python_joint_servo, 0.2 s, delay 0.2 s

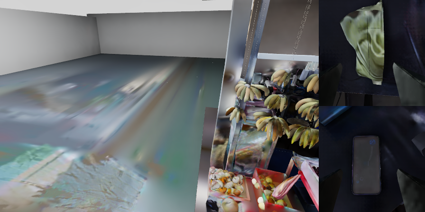R joints -71 84 35 20 -3 1, 140 -582 358, 34 -81 -48, -93 -37 -4, 86. L joints -26 163 121 -20 -1 -2, 519 -43 115, 43 -19 -88, -41 -91 0, 81. Camera -2254 2560 1298, 89 -19 -41, -21 -98 0
right.servo_j([-1.234, 1.466, 0.612, 0.357, -0.058, 0.009])
right.gripper.move(0.086)
left.servo_j([-0.454, 2.840, 2.111, -0.352, -0.018, -0.032])
left.gripper.move(0.081)

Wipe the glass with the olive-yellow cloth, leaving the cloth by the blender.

right.gripper.move(0.087)
left.servo_j([-0.447, 2.600, 1.959, -0.428, -0.013, -0.027])
left.gripper.move(0.087)
